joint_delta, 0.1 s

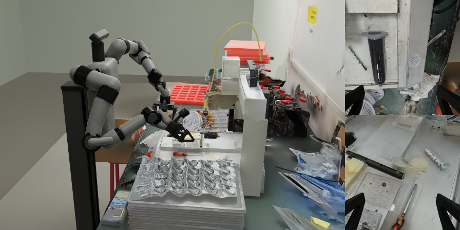R joints 15 35 -11 -149 30 59 8, 437 -88 254, 74 36 -56, 43 -90 -1, 90. L joints -53 73 -76 -143 -6 59 -58, 285 174 244, -5 -1 -100, -100 0 5, 89. Camera 532 -1752 972, -10 93 -34, 99 10 0

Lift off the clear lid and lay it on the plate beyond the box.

R498503501496504497503501 L500500500500500500500499
